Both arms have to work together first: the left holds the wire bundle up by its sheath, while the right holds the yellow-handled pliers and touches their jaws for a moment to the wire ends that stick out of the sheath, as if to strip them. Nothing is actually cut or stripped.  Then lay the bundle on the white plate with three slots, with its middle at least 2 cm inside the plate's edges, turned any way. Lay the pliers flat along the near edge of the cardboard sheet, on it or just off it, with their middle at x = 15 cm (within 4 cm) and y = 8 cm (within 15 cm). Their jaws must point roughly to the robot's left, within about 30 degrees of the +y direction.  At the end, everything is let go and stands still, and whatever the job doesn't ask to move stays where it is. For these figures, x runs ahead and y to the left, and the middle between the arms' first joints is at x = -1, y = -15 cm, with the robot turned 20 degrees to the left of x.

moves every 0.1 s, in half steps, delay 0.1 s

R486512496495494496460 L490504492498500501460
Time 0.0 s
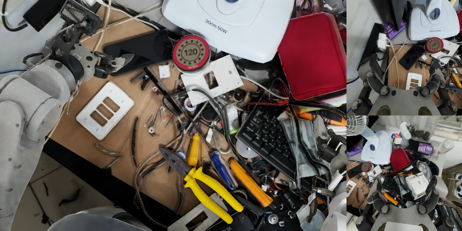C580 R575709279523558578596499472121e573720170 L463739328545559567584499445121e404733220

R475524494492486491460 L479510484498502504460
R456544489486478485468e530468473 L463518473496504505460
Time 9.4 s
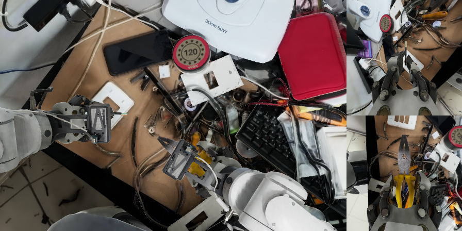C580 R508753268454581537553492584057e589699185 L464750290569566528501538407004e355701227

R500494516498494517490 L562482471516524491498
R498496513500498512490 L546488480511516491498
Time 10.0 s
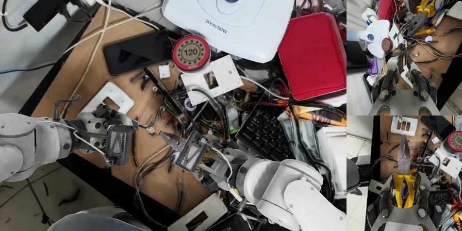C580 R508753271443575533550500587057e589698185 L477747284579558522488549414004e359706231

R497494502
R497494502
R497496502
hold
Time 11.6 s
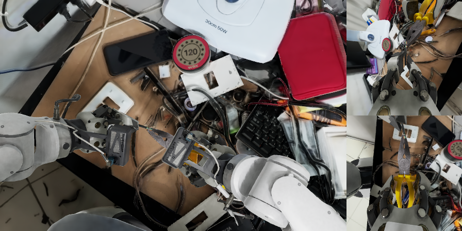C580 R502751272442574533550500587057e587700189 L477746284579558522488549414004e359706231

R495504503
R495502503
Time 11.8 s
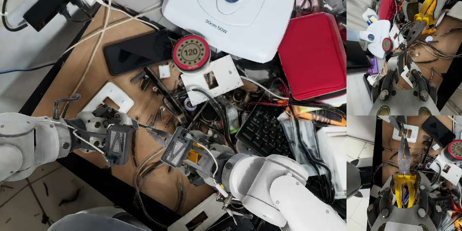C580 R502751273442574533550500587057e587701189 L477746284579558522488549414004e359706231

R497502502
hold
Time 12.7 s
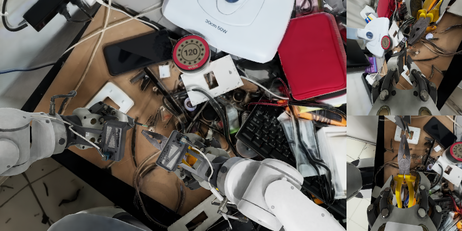C580 R499751271442574534550499587057e587701189 L475747285578559521488547413004e358704232

R400522445487500482490 L451548559475476529498
R378530454482502473490 L462546553475476529498
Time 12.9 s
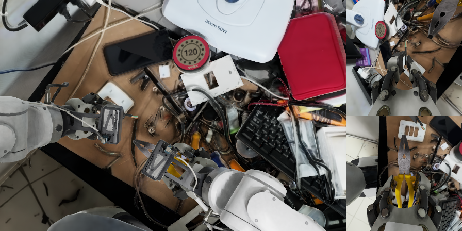C580 R495753266446577533552499586057e585703190 L469753290571568521490538408004e359705234

R362540470477500469490 L470554543475476529498
R364550485478500467490 L473558541475478529498
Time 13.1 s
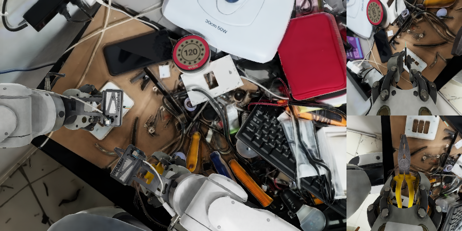C580 R482758261458587527554500584056e574709203 L464760296559579519496526404004e363708238

R395562504483502471490 L480562533476480523498
R422568509487500478490 L485560530480482521498
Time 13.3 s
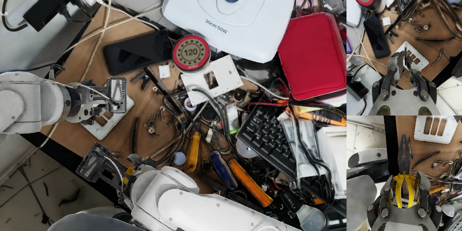C580 R470764261469593521555500583056e561713215 L461766299549586515501517401004e367711242

R462564511493500488490e443492541 L491554517486486515498
R480554502e478490522 L495542512492490510498
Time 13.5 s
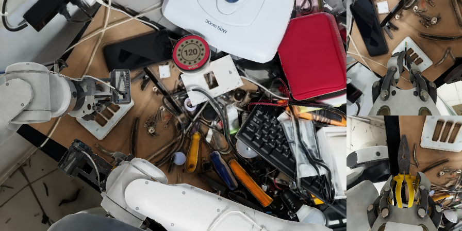C580 R463770262474595517556500583056e552713220 L460772301543590511505510401004e371714245

R503538505 L494532506494494506498
R505526501 L494520506
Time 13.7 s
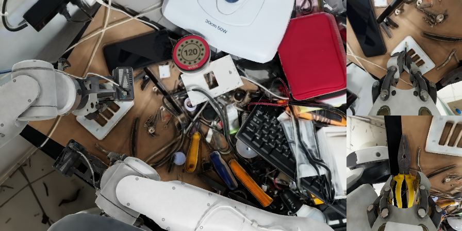C580 R461775262475595517555500583056e550713222 L460775302540591510507508401004e373715246

R502512499 L497510506
R502508496e499494505 L498504504
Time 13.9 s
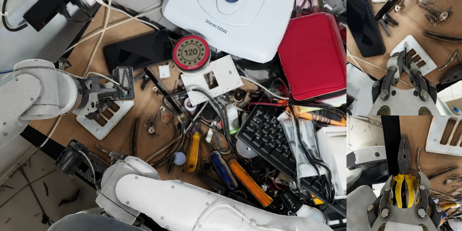C580 R461776263475595517555500583056e550713222 L460777302540591510508507401004e374716246

R503506498e501494506 L498502504
R505506497 L498502504
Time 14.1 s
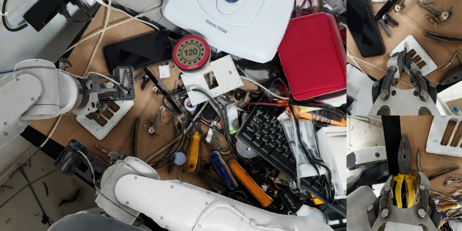C580 R461776263475595517555500583056e550712223 L460777302540591509508507401004e374716246

R505506497 L497502502
R508506498 L497500502
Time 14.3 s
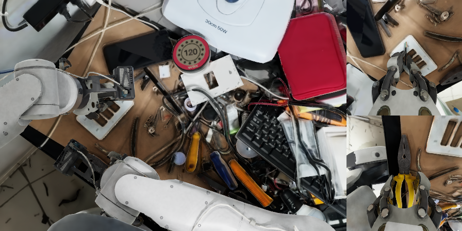C580 R461776263475595517555500583056e550712223 L459777302540591510508507401004e374716246

R506506499
R505504497
R505504497
R505504497
R503504498
R503504498
R503504498
R503502498499502498526 L500500500502500499522
R503502498499502498526 L500498500502500499522
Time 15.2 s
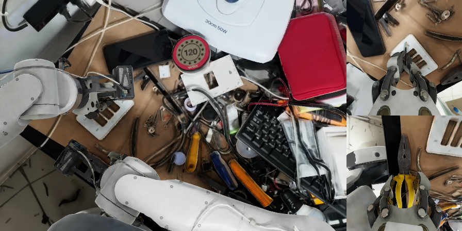C580 R461777263475595517555500583057e550712223 L459777302539591510508507401005e374716246

R503490498499500498522 L503486501501498495516
R499474503500500500506e507476517 L503476501501496490500
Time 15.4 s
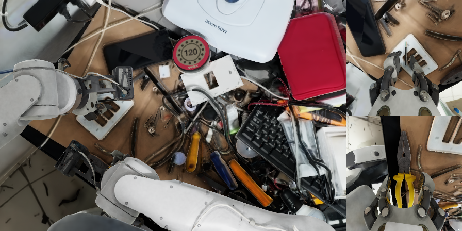C580 R462777262477596516556500583078e550712223 L459777302540591510509508401022e373716245

R504454502e515466521 L506458503503492482500
R508440502 L508446502504488475500
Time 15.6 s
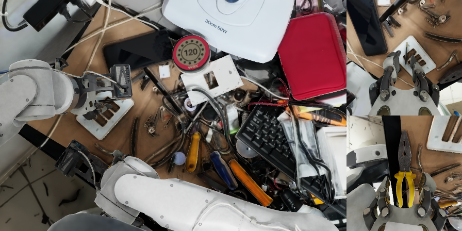C580 R462776262477596515556500583081e550710224 L460775302542590511510508401023e373715245

R510440497 L511444503505488476500
R510444497 L511452503504490479500
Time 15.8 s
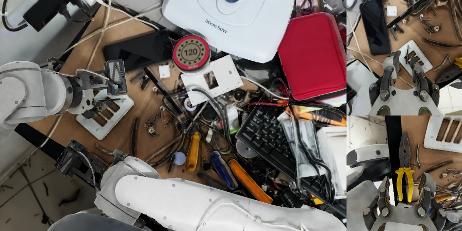C580 R463769261477596516555500583081e552707226 L461768303551585515516508402023e369714242

R510458497e522458517 L513464502503492485500
R508468498e519454521 L508476502503494489500
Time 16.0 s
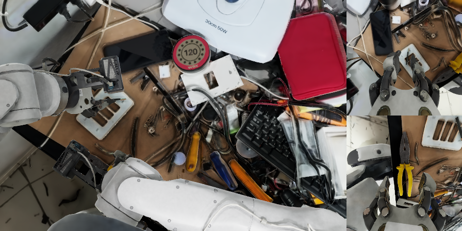C580 R464765260477596516555500583081e553705226 L462764303555581517519508402023e368713240

R509480504 L507484500502498492500
R504488502 L504490500
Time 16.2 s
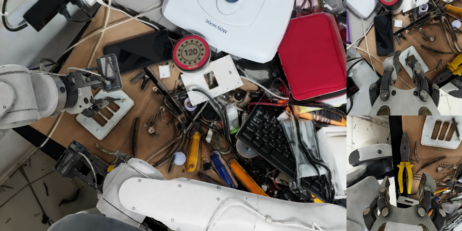C580 R465762260476596516556500583081e555700229 L463761304558579519522508403023e367713239

R500494500 L502496499
R500494500e504484507
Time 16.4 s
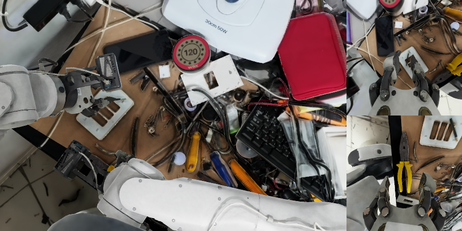C580 R465761260477596516555500583081e556699229 L463761304559578520522508403023e367713238

R498496501e504484507
R499496503
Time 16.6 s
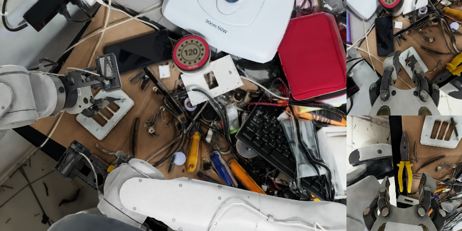C580 R465761260476596516556500583081e556699229 L463761303559578520522508403023e367713238

R497496499
R497496499
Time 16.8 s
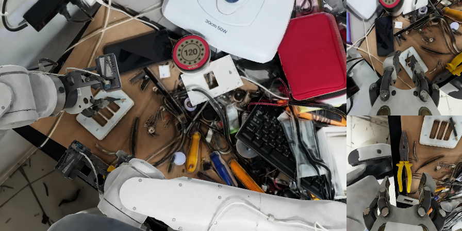C580 R466761260477596516556500583081e556698230 L463761303559578520522507403023e367713238

R498496501
hold
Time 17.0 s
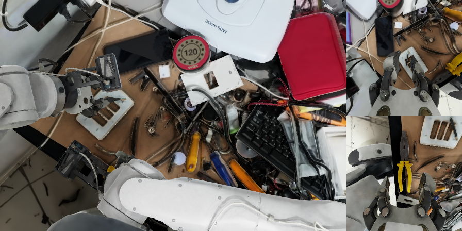C580 R466761260477596516556500583081e556698230 L463761303559578520522508403023e367713238

hold
hold
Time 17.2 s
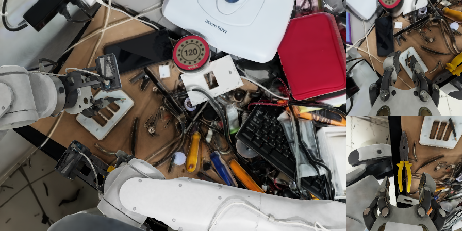C580 R466761260477596516556499583081e556698230 L463761303559578520522508403023e367713238

hold
hold
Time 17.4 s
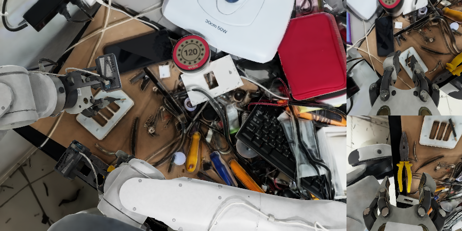C580 R466761260476596516556499583081e556698230 L463761303559578520522508403023e367713238

hold
hold
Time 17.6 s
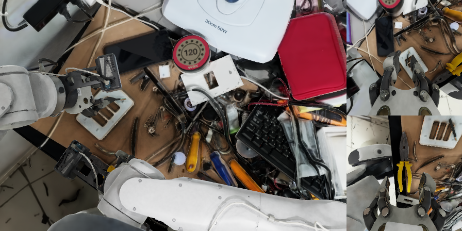C580 R466761260476596516556499583081e556698230 L463761303559578520522508403023e367713238

hold
hold
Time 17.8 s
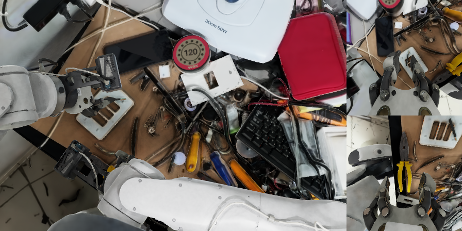C580 R466761260476596516556500583081e556698230 L463761303559578520522508403023e367713238

hold
hold
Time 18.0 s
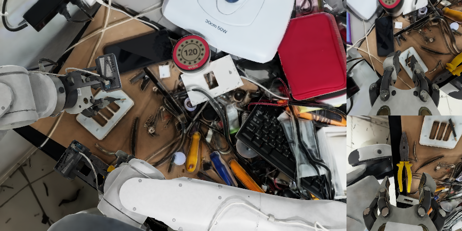C580 R466761260476596516556500583081e556698230 L463761303559578520522508403023e367713238

done
